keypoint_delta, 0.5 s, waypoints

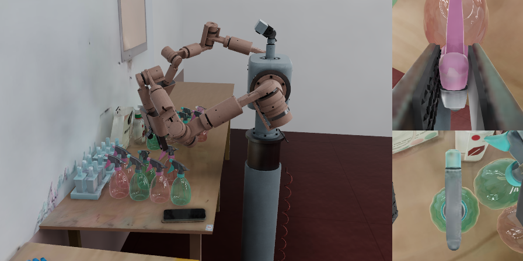R -237 625 2062, -43 87 25, 49 0 87, 72. L -142 649 1569, 25 95 16, -54 0 84, 14. Camera 861, 0 34 94, 100 0 0

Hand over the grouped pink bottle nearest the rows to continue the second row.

R502516497507501512493501487 L494507499505499492494499509
